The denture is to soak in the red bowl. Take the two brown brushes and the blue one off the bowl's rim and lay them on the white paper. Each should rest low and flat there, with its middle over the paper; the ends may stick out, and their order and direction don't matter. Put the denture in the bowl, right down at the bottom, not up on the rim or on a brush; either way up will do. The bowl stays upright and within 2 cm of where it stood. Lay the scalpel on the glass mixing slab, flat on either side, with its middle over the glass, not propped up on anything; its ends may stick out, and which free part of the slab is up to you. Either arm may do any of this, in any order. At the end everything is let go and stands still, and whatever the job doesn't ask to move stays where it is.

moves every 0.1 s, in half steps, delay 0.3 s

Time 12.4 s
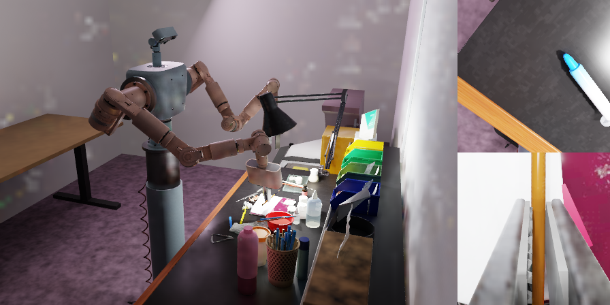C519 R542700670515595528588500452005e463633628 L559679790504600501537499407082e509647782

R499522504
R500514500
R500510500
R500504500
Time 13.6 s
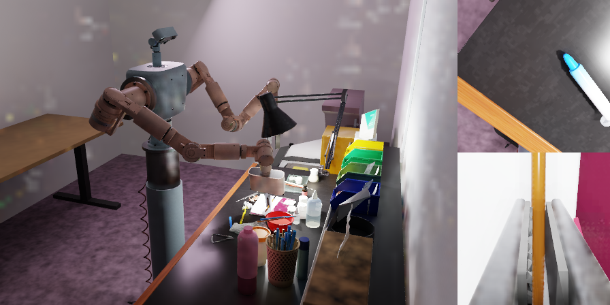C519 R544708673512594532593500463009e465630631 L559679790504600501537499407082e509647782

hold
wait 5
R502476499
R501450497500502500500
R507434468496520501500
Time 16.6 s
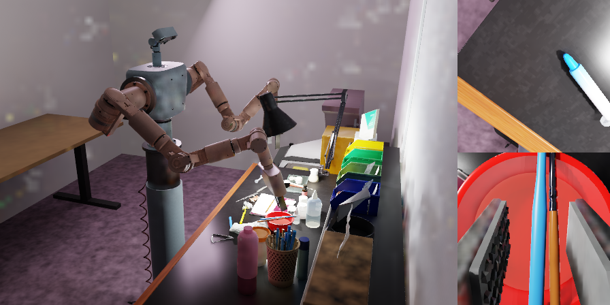C519 R553690632533594509527500404025e460634615 L559679790504600501537499407082e509647782

R498522501
R500514500
R500508500
hold
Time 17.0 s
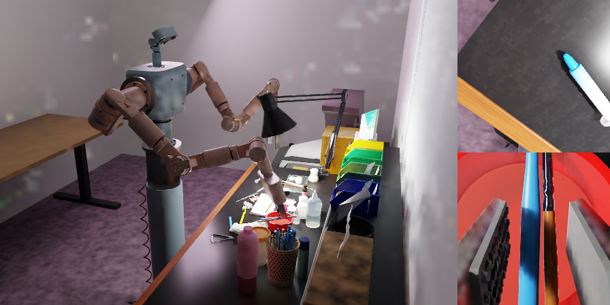C519 R553698631533594508525499403025e458637615 L559679790504600501537499407082e509647782

hold
hold
R500500500500500500495
R500500500500500500495
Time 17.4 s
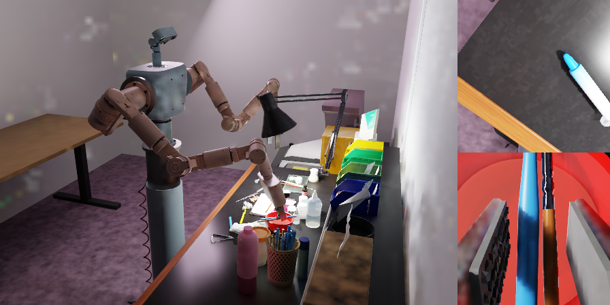C519 R553700630533594508525499403025e458637615 L559679790504600501537499407082e509647782

R500500500500500500495
R500500500500500500495
R500500500500500500495
R500500500500500500495
R500500500500500500495
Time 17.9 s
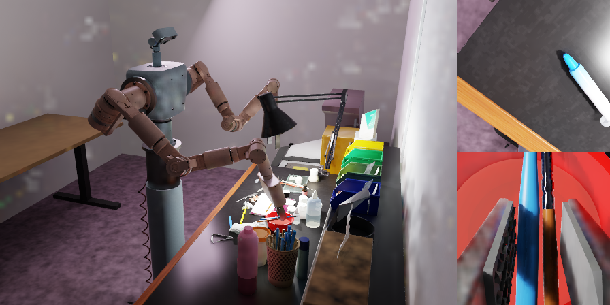C519 R553700630533594508525499403018e458637615 L559679790504600501537499407082e509647782

R500500500500500500495
R500500500500500500495
R500500500500500500507
hold
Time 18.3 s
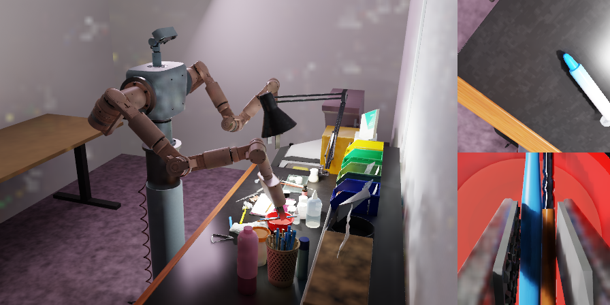C519 R553700630533594508525499403015e458637615 L559679790504600501537499407082e509647782

hold
hold
R498476501
R499450503
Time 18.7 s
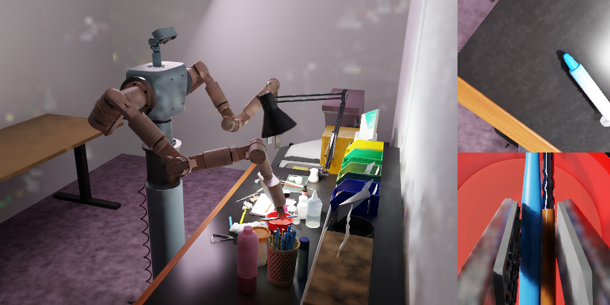C519 R553700630533594508525499403015e458637615 L559679790504600501537499407082e509647782

R493446534499482503500
R486448567499466504500
R480474597499456504500
R478500614499448503500
R474512622501446502500
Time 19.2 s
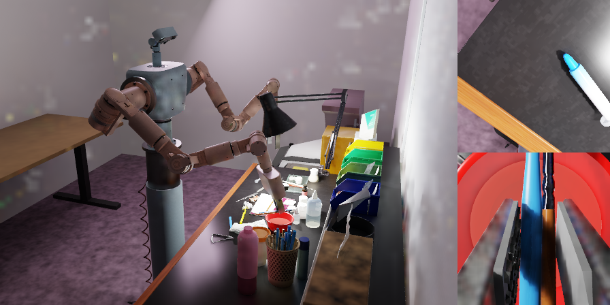C519 R551692635530595510534499406015e460634616 L559679790504600501537499407082e509647782

R473514620501444502500
R473514620503444501500
R473514620506446498500
R477532602506456498500
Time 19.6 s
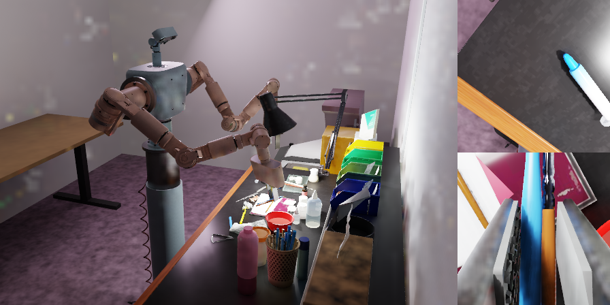C519 R546692658522595520568499427015e463632623 L559679790504600501537499407082e509647782

R481550583504466499500
R487552552502480499500
R494548524502492499500
R498536507
